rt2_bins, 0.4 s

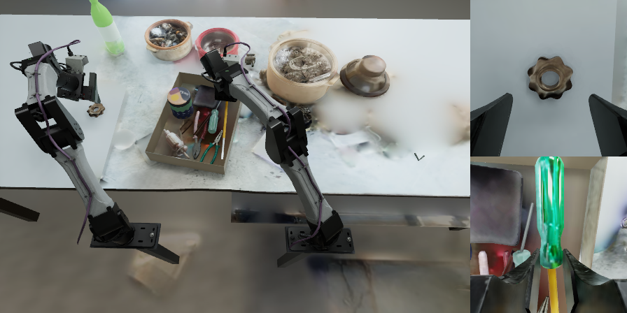R 500 -1 89, 64 -4 -77, -10 -99 -3, 24. L 494 541 74, 48 -7 -87, -12 -99 1, 86. Camera -150 -46 845, 46 1 -89, 2 -100 0

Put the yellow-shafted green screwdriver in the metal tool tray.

0 130 128 108 125 127 131 255 129 129 123 130 130 133 1
